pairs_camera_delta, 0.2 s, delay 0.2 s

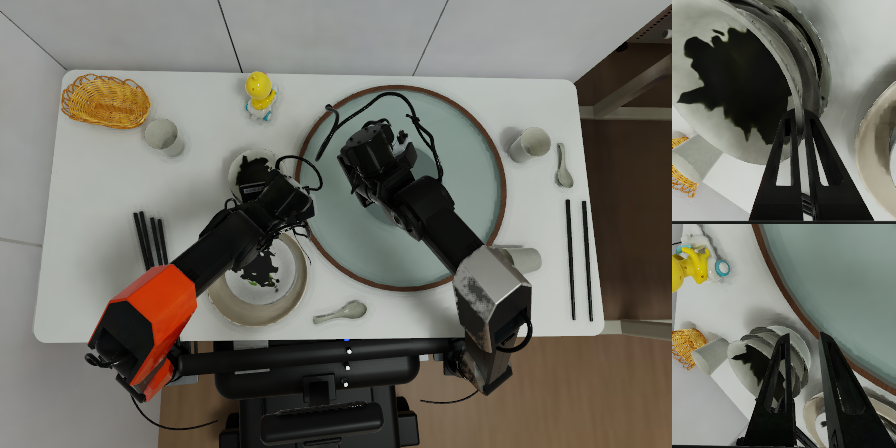R 18 -104 747, -38 -33 86, 44 76 48, 15. L -153 -41 783, -14 -31 94, 14 93 33, 6. Camera 853, 5 -17 -98

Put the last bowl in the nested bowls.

R: position x=+0 y=+0 z=+0 rotation rx=+0.0 ry=+0.1 rz=+0.0 grip=-1 | L: position x=-1 y=+1 z=+4 rotation rx=-0.1 ry=-0.2 rz=+0.0 grip=-6
